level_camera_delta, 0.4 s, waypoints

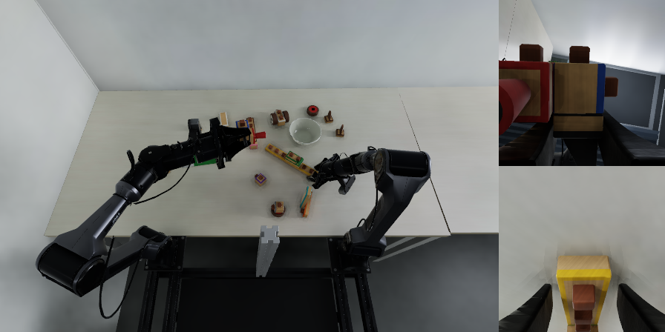R 248 914 469, -42 86 29, -60 -2 -80, 50. L -16 554 387, 92 7 38, 1 -99 16, 31. Camera 934, 0 88 48, 100 0 0

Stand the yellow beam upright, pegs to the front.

R500502500500499498460 L500500500500500500469
